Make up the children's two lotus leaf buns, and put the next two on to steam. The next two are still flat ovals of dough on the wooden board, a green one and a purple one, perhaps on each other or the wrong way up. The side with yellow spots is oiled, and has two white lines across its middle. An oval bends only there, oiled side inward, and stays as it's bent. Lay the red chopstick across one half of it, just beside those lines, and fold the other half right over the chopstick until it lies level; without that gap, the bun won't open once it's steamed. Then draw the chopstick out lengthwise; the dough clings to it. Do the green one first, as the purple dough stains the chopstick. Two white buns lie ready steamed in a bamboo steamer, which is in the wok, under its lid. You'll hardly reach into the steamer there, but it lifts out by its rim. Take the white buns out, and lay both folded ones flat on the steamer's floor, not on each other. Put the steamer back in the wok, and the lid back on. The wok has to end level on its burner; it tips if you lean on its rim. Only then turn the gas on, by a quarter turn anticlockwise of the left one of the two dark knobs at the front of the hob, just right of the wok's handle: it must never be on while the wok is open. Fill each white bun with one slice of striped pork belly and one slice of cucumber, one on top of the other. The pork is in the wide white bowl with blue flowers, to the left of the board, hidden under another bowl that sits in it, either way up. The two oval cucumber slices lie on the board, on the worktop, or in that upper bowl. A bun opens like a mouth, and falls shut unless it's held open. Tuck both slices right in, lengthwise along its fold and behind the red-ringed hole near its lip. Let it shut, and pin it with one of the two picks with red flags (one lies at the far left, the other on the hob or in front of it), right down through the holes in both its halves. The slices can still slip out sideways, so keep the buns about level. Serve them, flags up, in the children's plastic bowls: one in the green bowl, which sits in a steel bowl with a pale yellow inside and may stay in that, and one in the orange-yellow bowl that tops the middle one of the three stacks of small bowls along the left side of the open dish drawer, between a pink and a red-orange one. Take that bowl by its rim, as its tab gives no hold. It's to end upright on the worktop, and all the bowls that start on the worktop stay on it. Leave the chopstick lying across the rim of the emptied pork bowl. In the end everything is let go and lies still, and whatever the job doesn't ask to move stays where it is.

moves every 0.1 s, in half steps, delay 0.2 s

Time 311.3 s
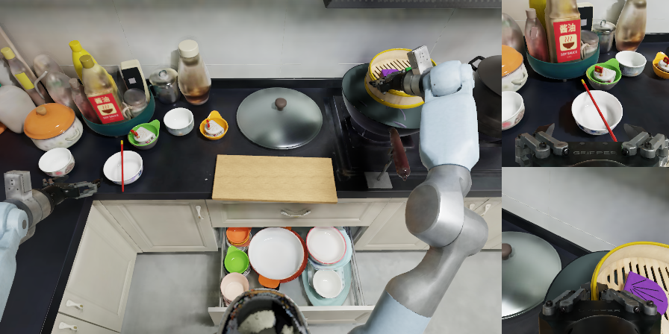C555 R603666451477561576588480542010e594630307 L383685372508563577599500489099e402619225

R498576498495502506492e502504504
R496568500495502510492e501512512
R504576502493502509492
R506578501493502511492
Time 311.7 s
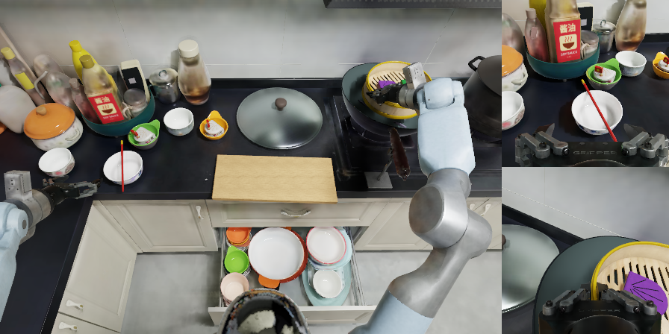C555 R602681452475561575590485542010e596633308 L383685372508563577599500489099e402619225

R504548502497500506492
R500526500493500515492
R498518500488500525492
R508520503491502515492
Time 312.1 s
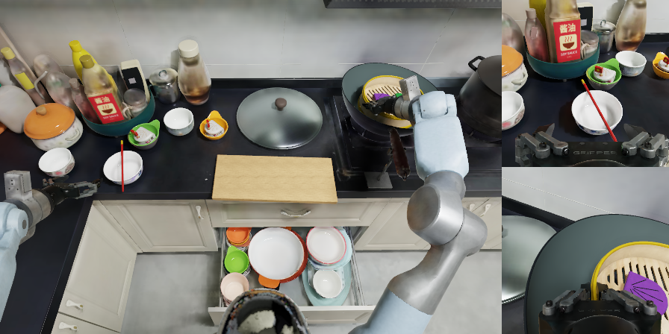C555 R602689451470562573590493543010e597636310 L383685372508563577599500489099e402619225

R512522501
R510520497498502500519
R510516497498502500519
R510514495498502500516
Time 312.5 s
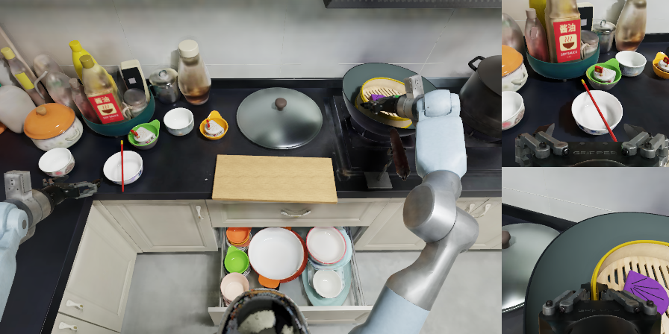C555 R602691452466561571590500543012e598640313 L383685372508563577599500489099e402619225

R504512498
R504512498
R504512498
R504514496
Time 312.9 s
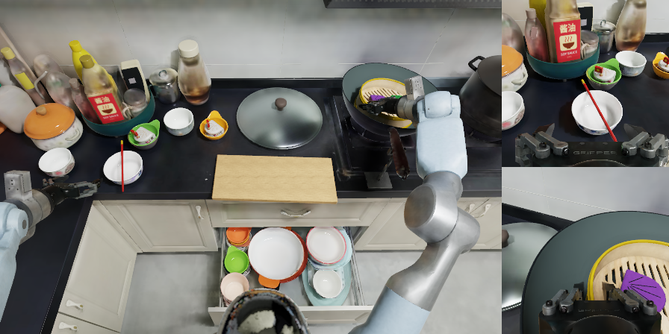C555 R603691452466561572590500543027e599640312 L383685372508563577599500489099e402619225

R509474485
R514434477
R513444485
R508486495
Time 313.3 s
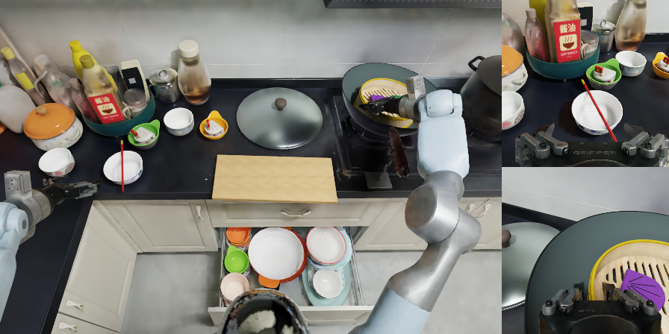C555 R603684450466561571590501543027e598639311 L383685372508563577599500489099e402619225

R504518496
R504518496
R502516496
R502516496
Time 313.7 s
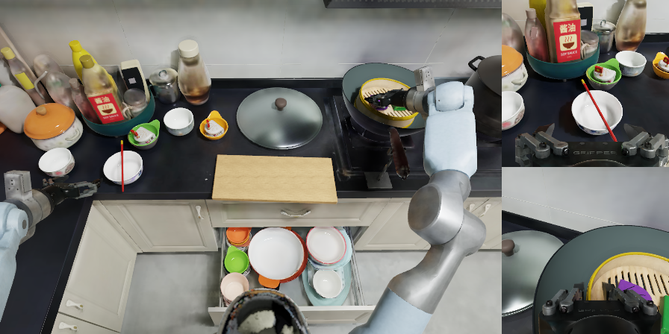C555 R604680450466560572590500543027e598637310 L383685372508563577599500489099e402619225

R504514496
R504512498
R504512498
R504512498
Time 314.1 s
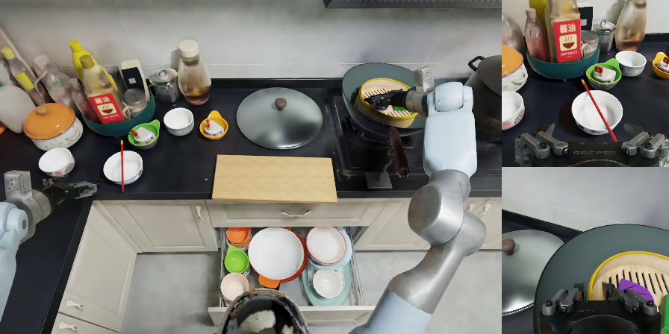C555 R604681449466561572590500543027e598637310 L383685372508563577599500489099e402619225

R504514496
R504514496
R504514498
R504514498
R504514496
R502516496
R504514496
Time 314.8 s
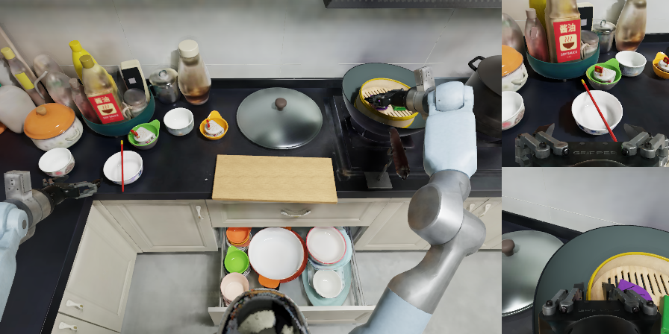C555 R604681450466561572590500543027e598637310 L383685372508563577599500489099e402619225

R504512498
R504512498
R504512498
R504512498
R504512498
R504514498
R502516496
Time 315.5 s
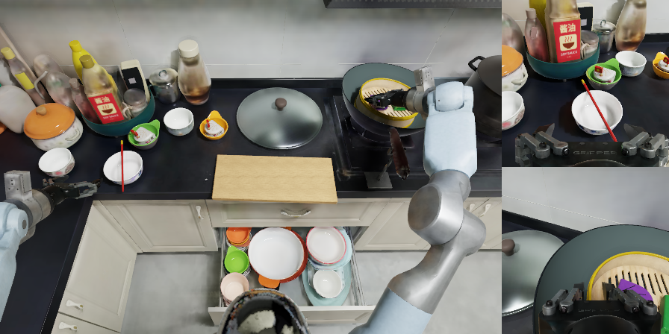C555 R604681450466561572590500543027e598637310 L383685372508563577599500489099e402619225

R502516496
R504514498
R504512498
R504512498
R502514496
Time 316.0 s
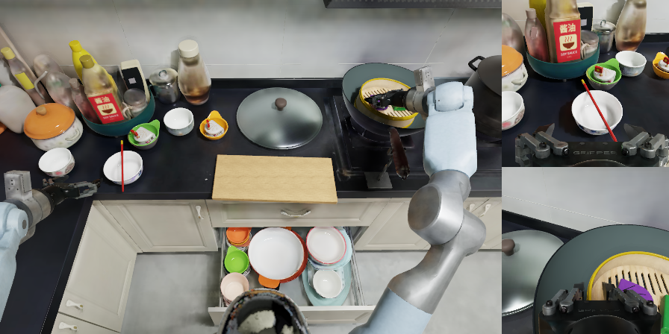C555 R604681450466561572590500543027e598637310 L383685372508563577599500489099e402619225

R504514496
R504514498
R504512498
R504514498
R502514496
R502514496
R504514496
R504512498
